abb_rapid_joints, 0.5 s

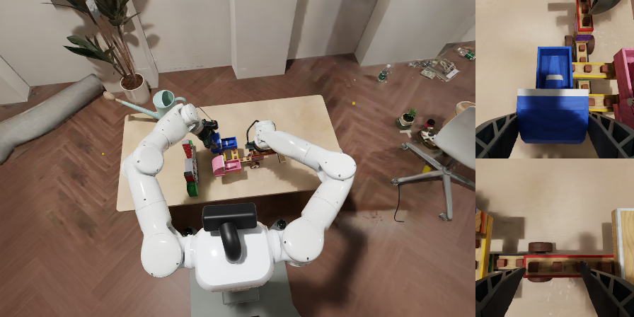R joints -1 -49 -10 -90 144 39 -59, 507 -148 151, 29 4 -96, 12 -99 0, 60. L joints -16 -72 48 -56 -75 12 -54, 556 67 178, 5 -43 -90, -99 -11 0, 61. Camera -138 -21 1304, 46 -1 -89, -6 -100 -2
T_ROB_R: MoveAbsJ [-1.3,-48.7,-10.4,-89.9,143.5,39.1,-58.6], vmax, fine, tool0;
T_ROB_R: g_MoveTo 60.0;
T_ROB_L: MoveAbsJ [-15.5,-72.2,47.7,-56.2,-75.2,12.5,-54.0], vmax, fine, tool0;
T_ROB_L: g_MoveTo 60.8;

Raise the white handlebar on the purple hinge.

T_ROB_R: MoveAbsJ [-0.3,-30.2,-10.4,-105.7,132.8,37.3,-53.0], vmax, fine, tool0;
T_ROB_R: g_MoveTo 60.1;
T_ROB_L: g_MoveTo 19.7;
